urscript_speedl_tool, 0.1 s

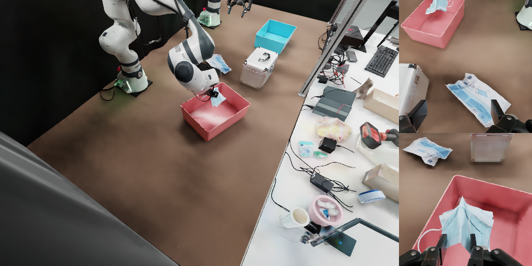R 63 672 720, 32 78 53, 86 0 -51, 35. L 233 531 1276, -32 79 -53, -86 0 51, 88. Camera 865, 1 82 57, 100 -2 0

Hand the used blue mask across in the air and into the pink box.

speedl(in_tool([-0.089, 0.003, 0.106, 0.00, 0.00, 0.00]), a=5) # right
rq_move(254) # right
speedl(in_tool([0.000, 0.000, 0.000, 0.00, 0.00, 0.00]), a=5) # left
rq_move(0) # left
